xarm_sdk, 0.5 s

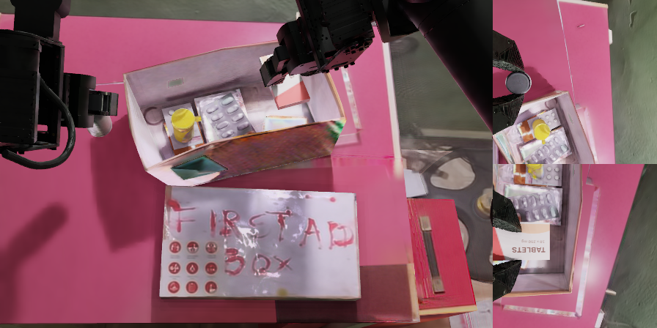R 564 -102 152, 23 8 -97, 33 -94 0, 36. L 475 172 215, 44 -2 -90, -5 -100 0, 27. Camera 150 6 859, 36 -6 -93, 1 -100 7
right.set_servo_cartesian([564.2, -101.7, 152.4, -179.9, -13.9, 19.5])
right.set_gripper_position(325)
left.set_servo_cartesian([474.7, 172.4, 215.4, 179.8, -26.1, -2.7])
left.set_gripper_position(240)

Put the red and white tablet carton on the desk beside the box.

right.set_servo_cartesian([557.9, -184.2, 150.9, -180.0, -13.9, 19.5])
right.set_gripper_position(264)
left.set_servo_cartesian([500.8, 97.4, 214.6, 179.8, -26.1, -2.6])
left.set_gripper_position(177)
